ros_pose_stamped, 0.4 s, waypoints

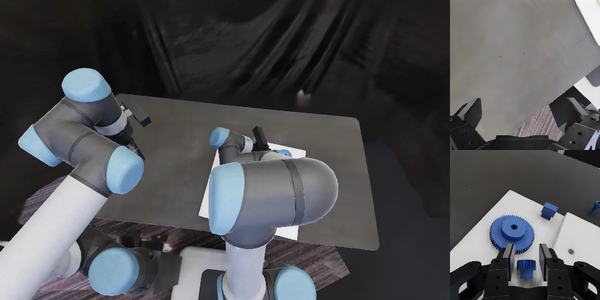R 470 -224 51, 9 -80 -59, -93 -27 23, 27. L 324 255 297, -3 0 -100, -66 -75 2, 85. Camera 40 -42 951, 44 3 -90, 10 -100 2
right_pose: {position: {x: 0.4701, y: -0.2237, z: 0.0507}, orientation: {x: 0.742, y: -0.493, z: 0.292, w: 0.348}}
right_gripper: {position: 0.0265}
left_pose: {position: {x: 0.3242, y: 0.2554, z: 0.2965}, orientation: {x: 0.935, y: -0.354, z: -0.014, w: 0.006}}
left_gripper: {position: 0.0849}

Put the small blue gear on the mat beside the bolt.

right_pose: {position: {x: 0.4670, y: -0.2270, z: 0.0338}, orientation: {x: 0.741, y: -0.496, z: 0.291, w: 0.349}}
left_pose: {position: {x: 0.3241, y: 0.2555, z: 0.2965}, orientation: {x: 0.935, y: -0.354, z: -0.015, w: 0.006}}
left_gripper: {position: 0.0850}
